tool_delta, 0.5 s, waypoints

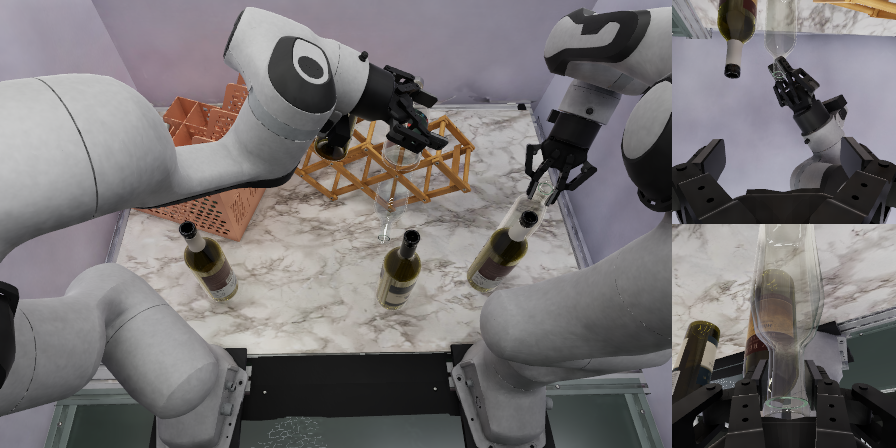R 416 704 474, -29 75 -59, 89 0 -45, 28. L 162 503 474, 87 49 3, -5 3 100, 85. Camera 935, 1 87 50, 100 -1 0

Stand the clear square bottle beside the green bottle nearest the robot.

R501501498499499499472 L500500500500500500501
